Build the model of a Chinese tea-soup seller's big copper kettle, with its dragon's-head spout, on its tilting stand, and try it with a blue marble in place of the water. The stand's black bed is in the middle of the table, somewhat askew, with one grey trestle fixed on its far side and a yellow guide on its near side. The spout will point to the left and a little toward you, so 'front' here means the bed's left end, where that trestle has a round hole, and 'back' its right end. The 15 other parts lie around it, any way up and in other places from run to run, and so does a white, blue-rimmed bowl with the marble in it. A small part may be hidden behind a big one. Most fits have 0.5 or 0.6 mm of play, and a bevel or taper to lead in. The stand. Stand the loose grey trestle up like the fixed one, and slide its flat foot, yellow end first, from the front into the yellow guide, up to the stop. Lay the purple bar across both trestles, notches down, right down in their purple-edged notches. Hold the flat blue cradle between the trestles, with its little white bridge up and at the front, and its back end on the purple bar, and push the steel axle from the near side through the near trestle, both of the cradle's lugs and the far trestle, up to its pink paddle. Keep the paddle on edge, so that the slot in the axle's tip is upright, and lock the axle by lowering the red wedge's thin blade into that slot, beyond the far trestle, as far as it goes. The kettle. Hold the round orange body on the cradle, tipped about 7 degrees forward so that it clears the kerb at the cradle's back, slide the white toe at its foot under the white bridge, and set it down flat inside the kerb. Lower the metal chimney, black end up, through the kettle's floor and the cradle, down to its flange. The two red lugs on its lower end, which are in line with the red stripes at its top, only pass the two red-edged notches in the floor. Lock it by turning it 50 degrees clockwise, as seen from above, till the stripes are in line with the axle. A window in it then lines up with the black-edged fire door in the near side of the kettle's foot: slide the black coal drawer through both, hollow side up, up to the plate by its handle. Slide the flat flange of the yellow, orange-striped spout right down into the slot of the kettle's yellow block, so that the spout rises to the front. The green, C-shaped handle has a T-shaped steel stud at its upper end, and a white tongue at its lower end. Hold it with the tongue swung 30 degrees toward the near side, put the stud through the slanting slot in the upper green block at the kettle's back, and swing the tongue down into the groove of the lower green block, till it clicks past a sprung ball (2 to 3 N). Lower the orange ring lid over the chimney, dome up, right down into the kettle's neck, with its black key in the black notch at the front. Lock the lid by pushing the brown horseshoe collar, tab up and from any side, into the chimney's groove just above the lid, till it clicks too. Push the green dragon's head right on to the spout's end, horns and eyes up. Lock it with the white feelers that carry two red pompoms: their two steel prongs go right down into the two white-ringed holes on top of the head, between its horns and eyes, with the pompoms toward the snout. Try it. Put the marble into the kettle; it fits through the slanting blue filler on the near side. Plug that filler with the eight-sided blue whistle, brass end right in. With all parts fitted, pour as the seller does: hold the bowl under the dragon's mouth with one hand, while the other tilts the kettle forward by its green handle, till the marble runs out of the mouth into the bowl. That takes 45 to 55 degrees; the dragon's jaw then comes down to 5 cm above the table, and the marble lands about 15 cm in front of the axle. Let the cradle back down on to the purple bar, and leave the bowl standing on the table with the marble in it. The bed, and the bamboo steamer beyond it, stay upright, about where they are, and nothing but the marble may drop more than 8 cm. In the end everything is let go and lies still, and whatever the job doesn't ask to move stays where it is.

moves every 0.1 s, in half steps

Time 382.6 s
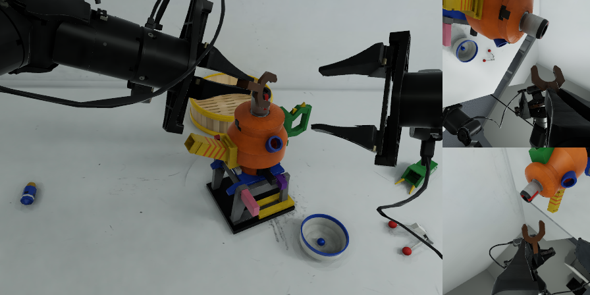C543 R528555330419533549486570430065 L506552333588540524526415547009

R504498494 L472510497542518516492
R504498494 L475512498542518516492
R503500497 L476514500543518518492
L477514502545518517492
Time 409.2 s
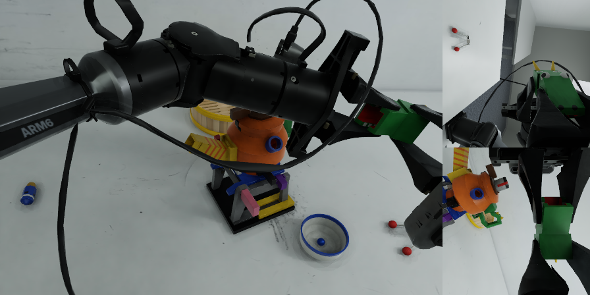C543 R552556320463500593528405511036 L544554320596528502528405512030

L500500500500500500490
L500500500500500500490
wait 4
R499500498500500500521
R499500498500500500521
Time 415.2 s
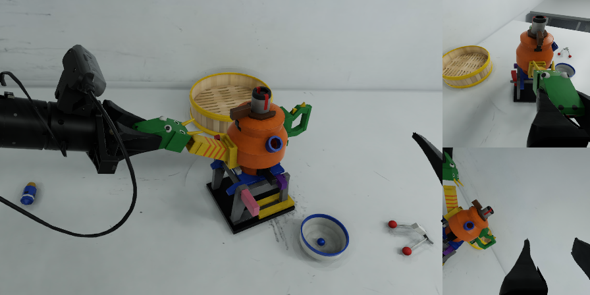C543 R551545309457489590551415514056 L475573335581544539543501410030

L502500495
L503500497
hold
hold
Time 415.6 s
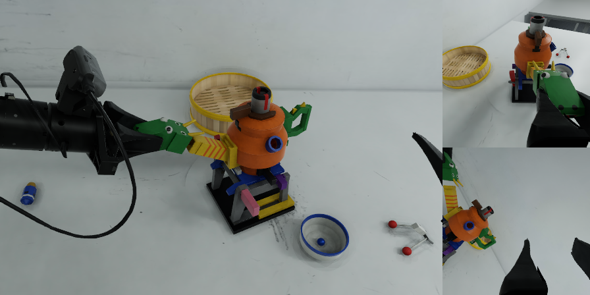C543 R551545309457489590551415514056 L475573335582543538542500409030

hold
L504504500
L508508503
L511512504501500497490
L509510505
L504506505
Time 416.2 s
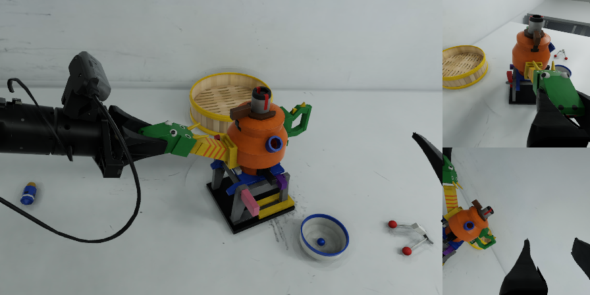C543 R551545309457489590551415514056 L477575335583542537542498409030

L501504506
L498502505
L498502505
L498502505
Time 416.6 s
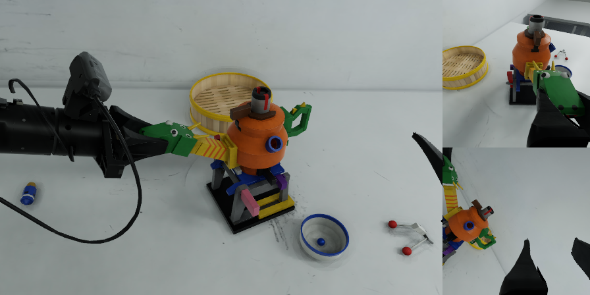C543 R551545309457489590551415514056 L477575335583542537542498409030

L500502504
hold
hold
hold
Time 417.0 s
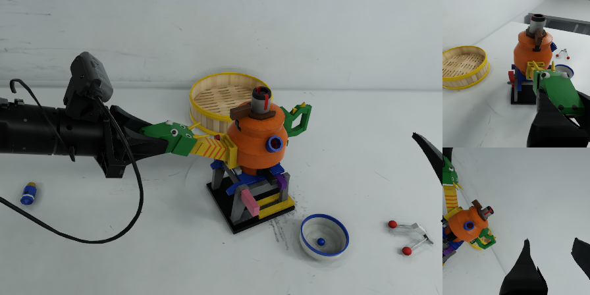C543 R551545309457489590551415514056 L477575335582542538542499409030

hold
L503502501
L503502503
L506504504
L506506504
L509506505
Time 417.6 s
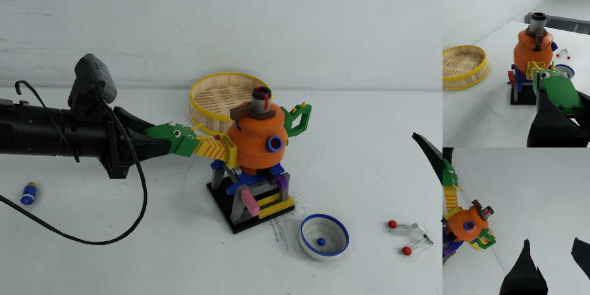C543 R551545309457489590551415514056 L478576336582542538542499409030

L509506505
L506504504
hold
hold
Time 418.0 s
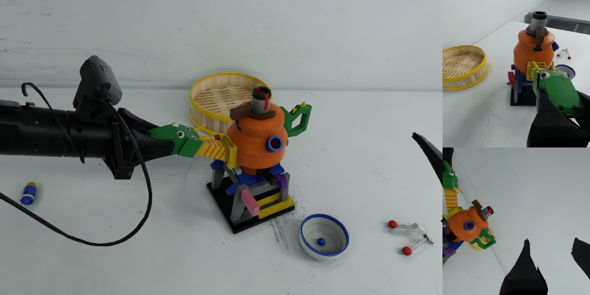C543 R551545309457489590551415514056 L479577336582542538542499409030

hold
L505502502501500502508
L509506505
L512508508
L510506507
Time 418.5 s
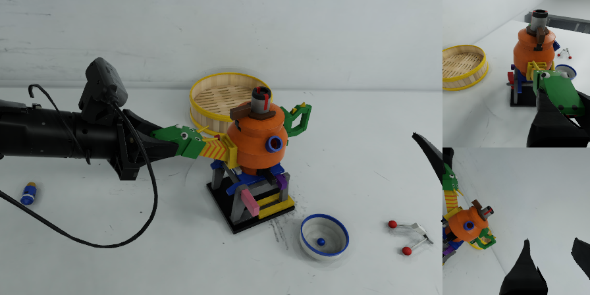C543 R551545309457489590551415514056 L481578337582543538542499409030

L510506507
L510506507
L510506507
L510504507
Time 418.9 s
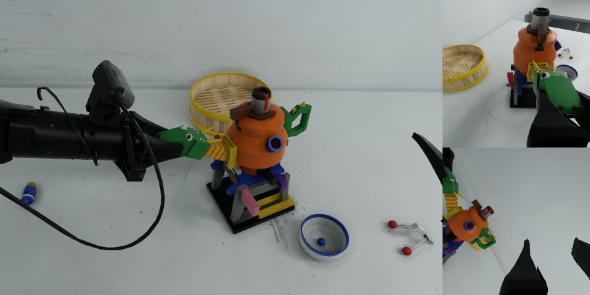C543 R551545309457489590551415514056 L482579337582543538543499410030

L504502505
L502500504
hold
hold
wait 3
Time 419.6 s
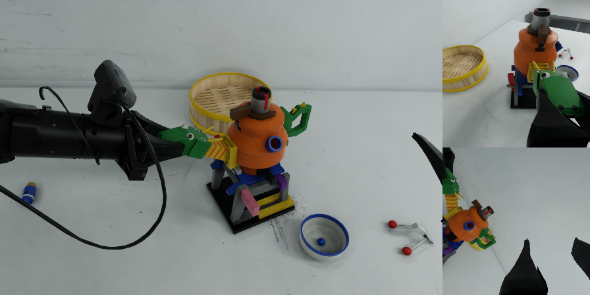C543 R551545309457489590551415514056 L482579338582543538543499410030

hold
hold
R506518517485504505500 L500502500500500500521
R514534535470508511500 L502502499500500500521
R523552551458516515500 L500500500500500500511
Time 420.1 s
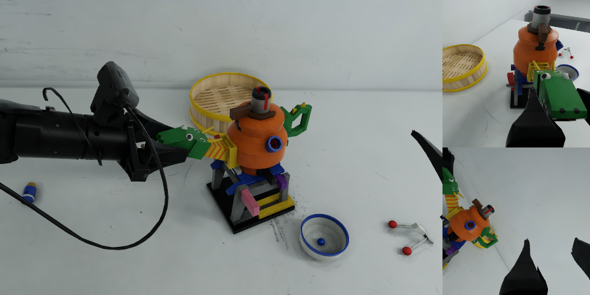C543 R552546312459494591554418519056 L483580338582543538542499409049

R531564558454520514500 L497496499
R535570557453524513469 L484490494
R536572554452526511469 L473486490
R538572549455530507483 L460478481
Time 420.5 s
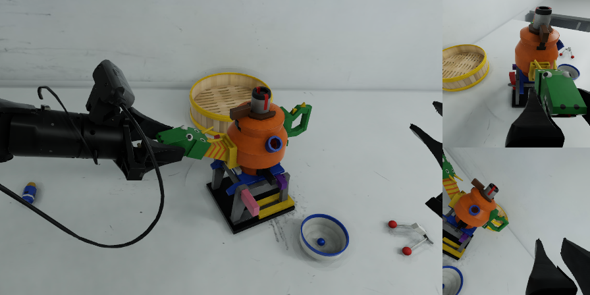C543 R556554319468511594563428529028 L482579338582543538543500410050

R540572545457534507500 L454474472
R542572538460536505500 L452474467
R544572533460538505500 L450476463
R543574527463540501500 L454484453493502510500
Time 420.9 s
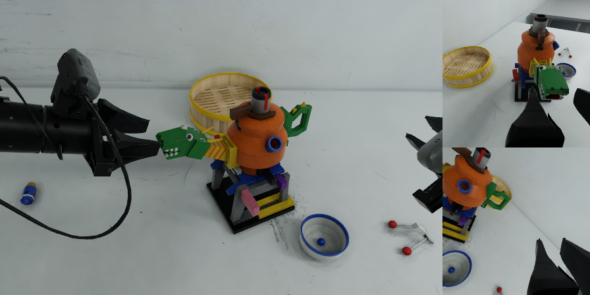C543 R562565326486533593572439533026 L472574335581543540543502410050

R542574520465542501500 L459490444490500522500
R542572516469542494500 L471500445490498531500
R543574511470540492500 L482506451492496535500
R540580501467540491500 L489502466499490536500
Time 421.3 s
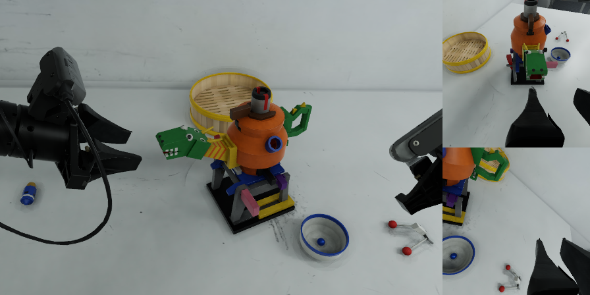C543 R567577329505550586578444528026 L469573327573557537543505410050

R538582496466540489500 L488494479505486535500
R536588488467540486500 L488492492506488523500
R536590482468542484500 L488492499505492511500
R535590475471542480500 L494494501502496504500
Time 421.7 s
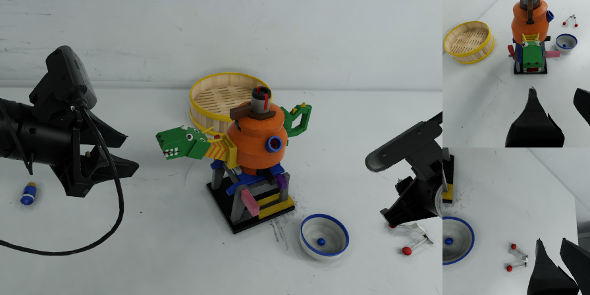C543 R571591327525563573579443522026 L468573325564565541545511411050

R534586473474542477500 L496494500
R528560480483530481500 L496494502
R527550481489526481500 L497496499
R525548482493524479500 L497496499
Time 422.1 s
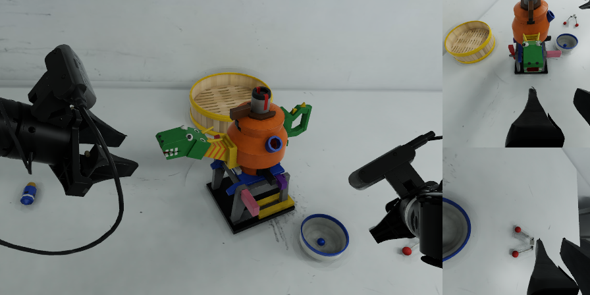C543 R574602325541567561578439514026 L467572325564565542546512412050

R525548482494522477500
R524538485495518480500
R522532486498514481500
R520526486498510481500
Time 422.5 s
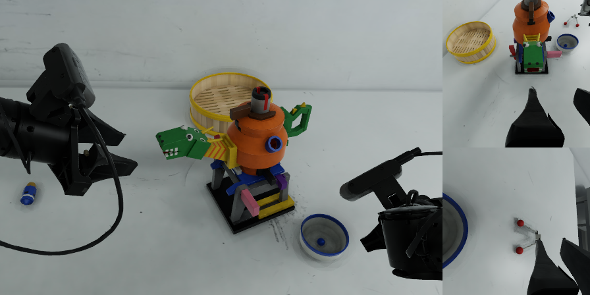C543 R576608323551565556575434508026 L467572325563565542546512412050

R520524486498510481500
R520522486498508481500
R518520487499508483500
R518518487501506482500
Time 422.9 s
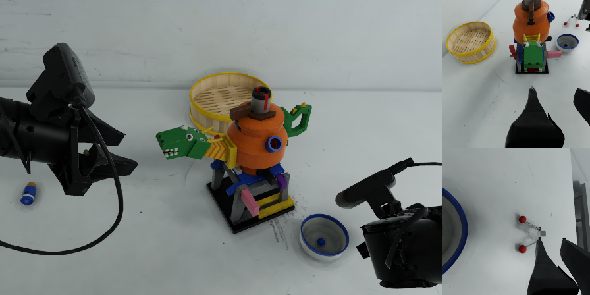C543 R576611323556563554572431505026 L467572325563565542546512412050

R518516487501506482500
R519512489499506483500
R517506490498504486500
R516502491499502487500
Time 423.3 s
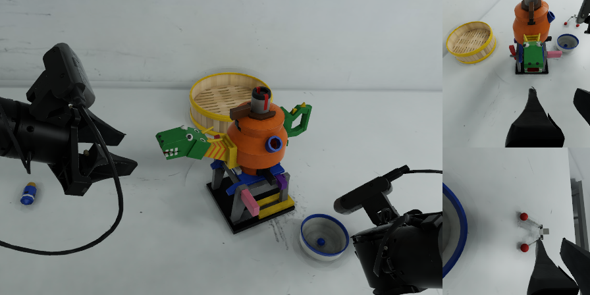C543 R577614322559560553570428503026 L467572325563565542546512412050

R514500492498502490500
R514500492498502490500
R514500492498502490500
R512500492498500490500
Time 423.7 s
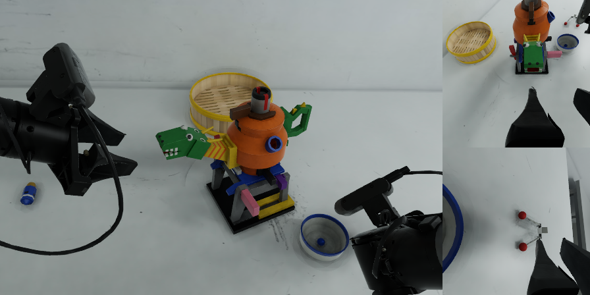C543 R578614321561559553568427503026 L467572325563565542546512412050

R507500497499500494500
hold
hold
hold
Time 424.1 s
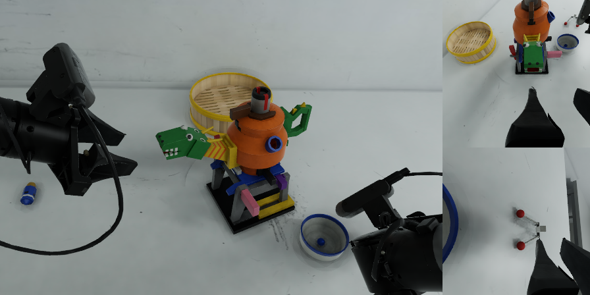C543 R579614321563558553566425503026 L467572325563565542546512412050

hold
R514512511
R525522521
R530528526
R519522518
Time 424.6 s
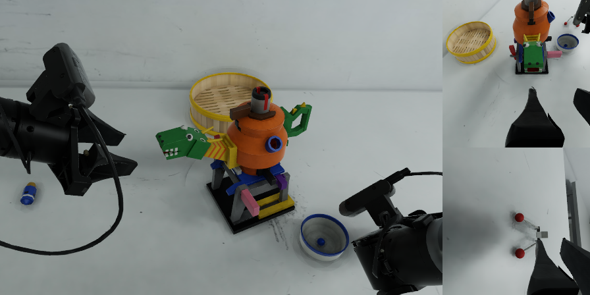C543 R582616324563556553565424503026 L467572325563565542546512412050

R516520515
R515518513
R517520512
R514518511
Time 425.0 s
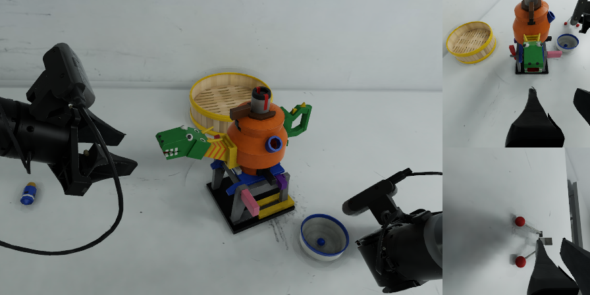C543 R585618326563556553565424503026 L467572325563565542546512412050

R511516510
R508512507
R508512507
R509514509
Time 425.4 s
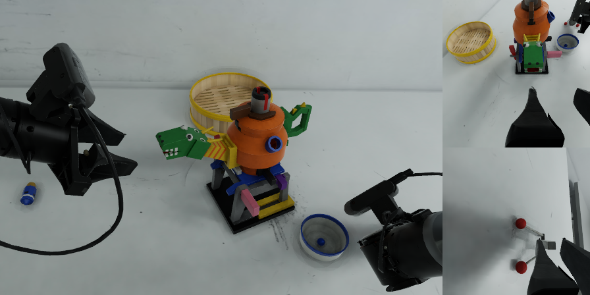C543 R586620327563556553565424504026 L467572325563565542546512412050

R509514509
R506510508
R502506505
R500504504
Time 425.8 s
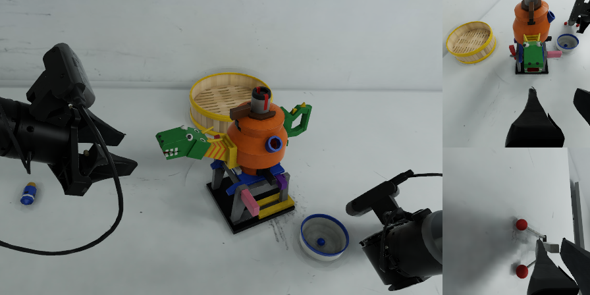C543 R587621328563556553565424504026 L467572325563565542546512412050

R500504504
R500504504
R499504503
R497502503
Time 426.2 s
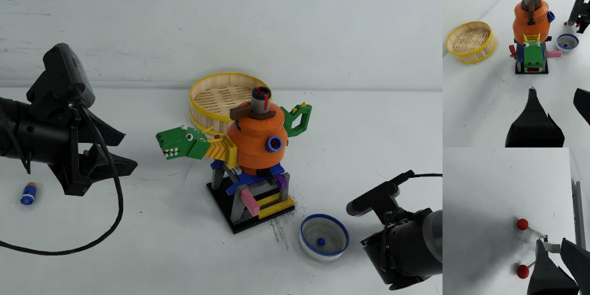C543 R588621328563557553565425504026 L467572325563565542546512412050

R497500503
R499500503
hold
hold
hold
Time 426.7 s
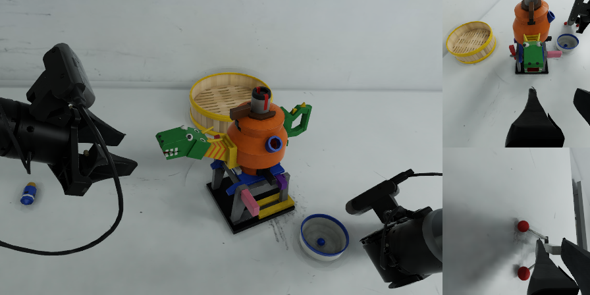C543 R587621328562558553566425504026 L467572325563565542546512412050

R500500500500502500474
R500500500500502500474
R502500499500500500489
R499502498498500501491
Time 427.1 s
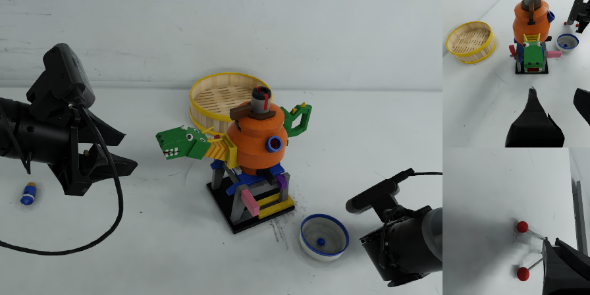C543 R587621328562557553566425503009 L467572325563565542546512412050

R499502498498500501491
R499502498498500501491
R497478497
R493456494
R490438493
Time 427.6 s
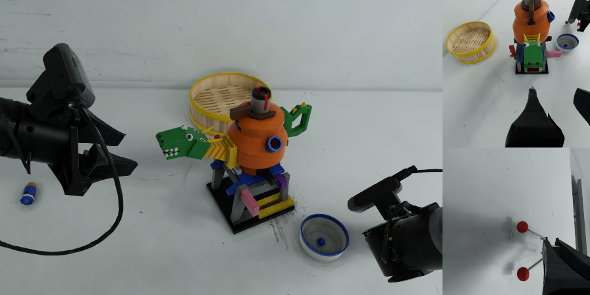C543 R587619327562559551567426504009 L467572325563565542546512412050

R491428495
R493446499
R500466500
R502480499
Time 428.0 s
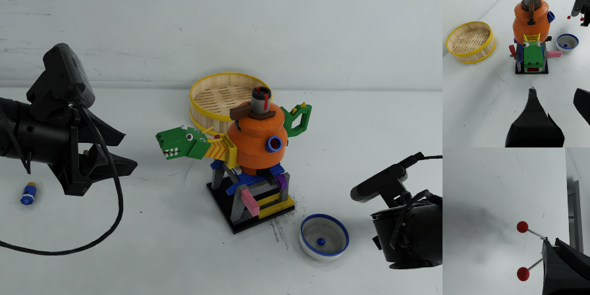C543 R586613327562560551568426505009 L467572325563565542546512412050

R501482502
R501482502
R501482502505500496491
R501486502
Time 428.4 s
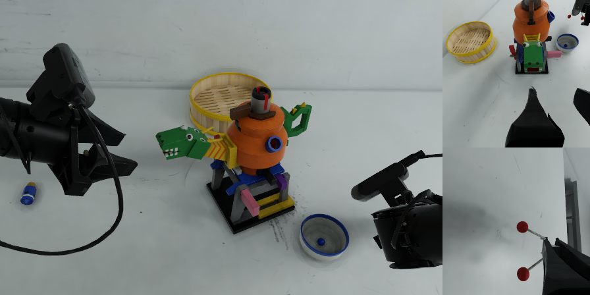C543 R586612327562559551567426504009 L467572325563565542546512412050

R501492502
R499496503
hold
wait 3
R493472503499506507491
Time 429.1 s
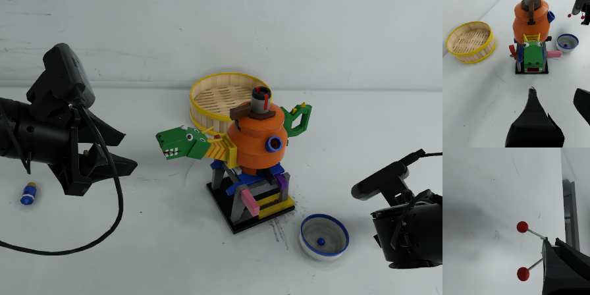C543 R586610327563558552567426503010 L467572325563565542546512412050

R485442507498512514491
R472428506494514525491
R461432500491512533491
R446442498490508540491
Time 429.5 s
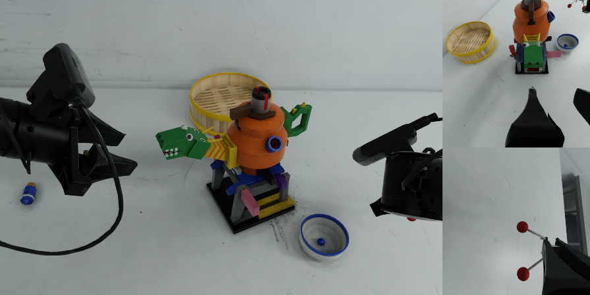C543 R581598330557567548577436498010 L467572325563565542546512412050

R436450499491504544491
R427454503492498545491
R421454505493494547491
R415454506496490548491
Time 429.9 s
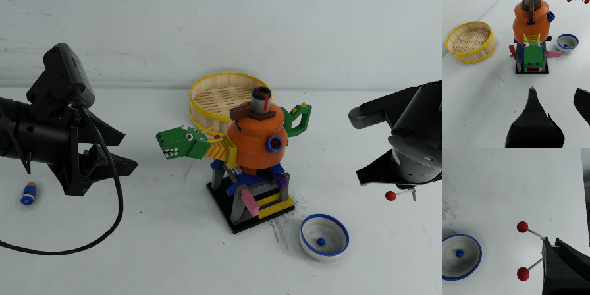C543 R569588331539580545590457499010 L467572325563565542546512412050

R413452507497488547491
R409450508499486547491
R407446512501484546491
R405444513503482545491
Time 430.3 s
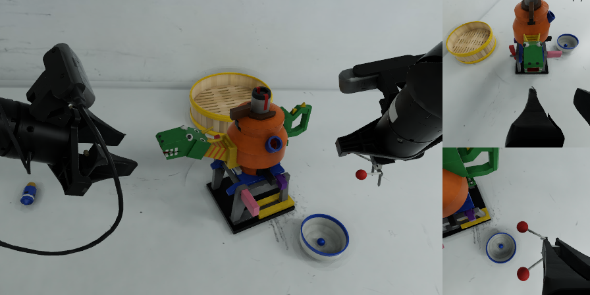C543 R556581332518587546598479503010 L467572325563565542546512412050

R403442514504482547491
R403438514506480546491
R401436514505480544491
R401436514505478544491
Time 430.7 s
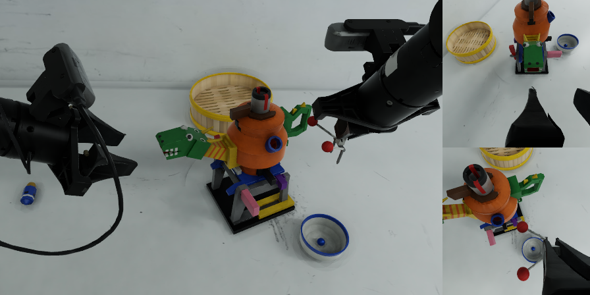C543 R541570333491587549599504513010 L467572325563565542546512412050

R400440517505478544491
R397446521502476543491
R396450523501476541491
R402458527500478539491
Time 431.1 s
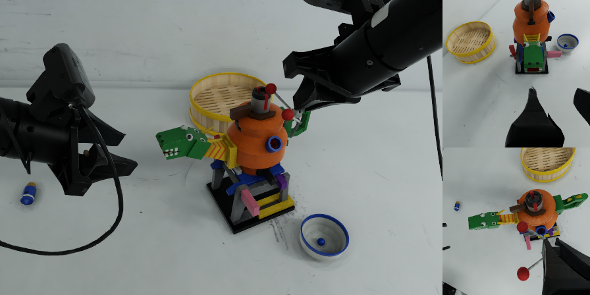C543 R524559335465581547593526525010 L467572325563565542546512412050

R407466527497478537491
R426478525498484529491
R428494531495484527491
R429508537492484526491
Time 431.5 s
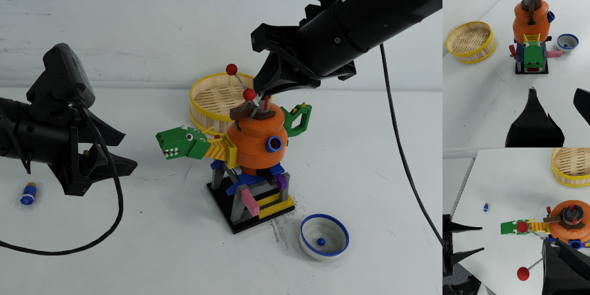C543 R511555337447574540584542533010 L467572325563565542546512412050

R430514539492484526491
R448526535492490517491
R466532531493494510491
R478532530494498507491
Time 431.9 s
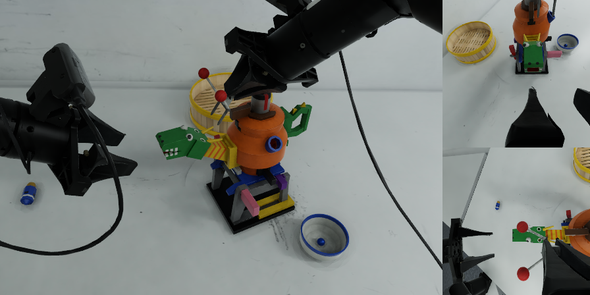C543 R501559341437571531577552536010 L467572325563565542546512412050

R483528525496498506491
R487522524496498506491
R489518525
R490516522
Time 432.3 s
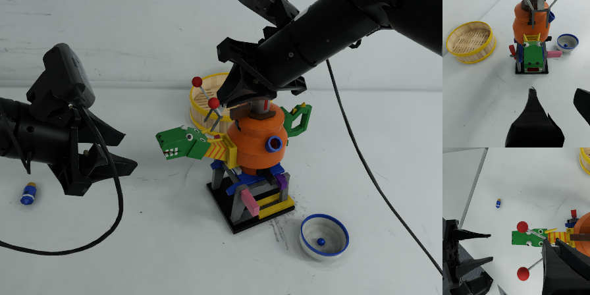C543 R499563343436572527576554536010 L467572325563565542546512412050

R492516521499500503491
R492516521
R492516521498500505491
R495512518
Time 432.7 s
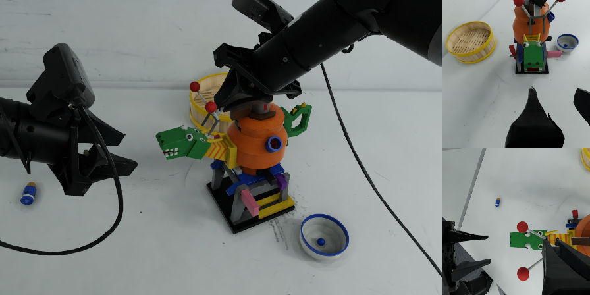C543 R498565344436572525576555535010 L467572325563565542546512412050

R496506515
R498502514
R499502516
R500502515
